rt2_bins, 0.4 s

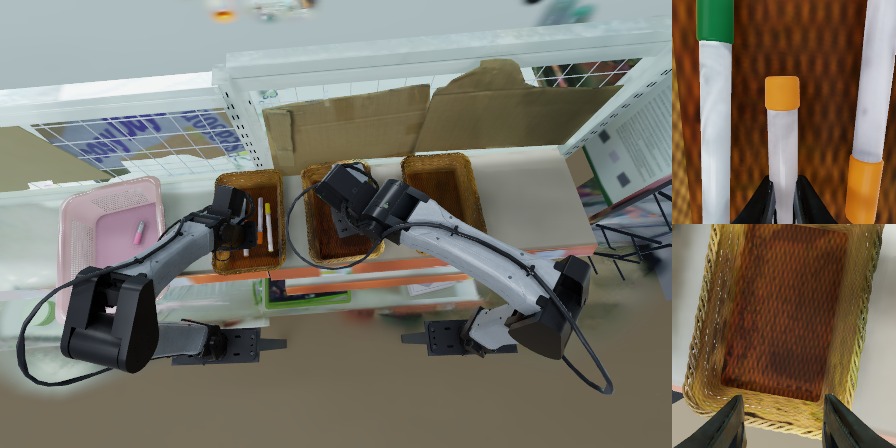R 261 -33 202, 41 14 -90, 28 -96 -2, 40. L 273 254 24, 23 1 -97, 6 -100 0, 11. Camera 1 -6 846, 35 1 -94, -4 -100 -3

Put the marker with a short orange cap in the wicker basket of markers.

0 128 128 128 128 128 128 150 128 128 127 128 129 128 168
